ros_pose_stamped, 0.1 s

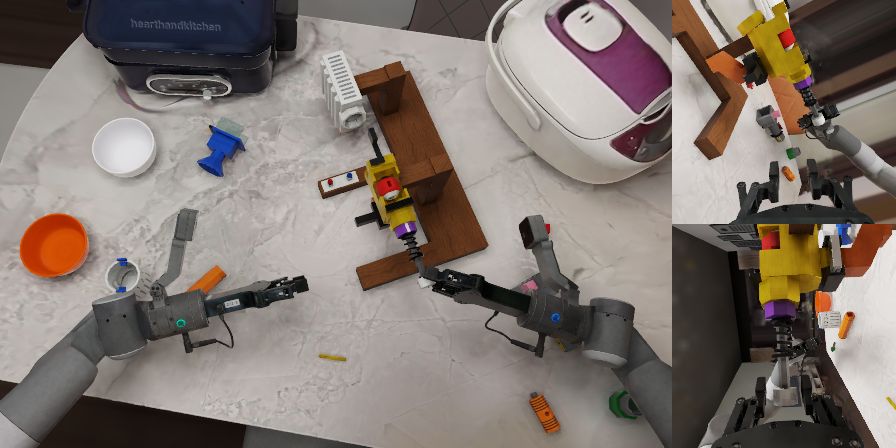R 364 -82 184, 14 99 4, -1 4 -100, 33. L 328 113 155, 41 -91 -7, -32 -21 92, 27. Camera 178 29 949, 30 5 -95, 16 -99 0
right_pose: {position: {x: 0.3636, y: -0.0816, z: 0.1843}, orientation: {x: -0.690, y: 0.056, z: -0.045, w: 0.720}}
right_gripper: {position: 0.0331}
left_pose: {position: {x: 0.3278, y: 0.1127, z: 0.1551}, orientation: {x: 0.731, y: 0.012, z: 0.268, w: 0.627}}
left_gripper: {position: 0.0267}

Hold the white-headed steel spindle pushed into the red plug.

right_pose: {position: {x: 0.3562, y: -0.0802, z: 0.1833}, orientation: {x: -0.689, y: 0.095, z: -0.080, w: 0.714}}
right_gripper: {position: 0.0343}
left_pose: {position: {x: 0.3006, y: 0.1661, z: 0.1346}, orientation: {x: 0.737, y: -0.001, z: 0.296, w: 0.608}}
left_gripper: {position: 0.0264}
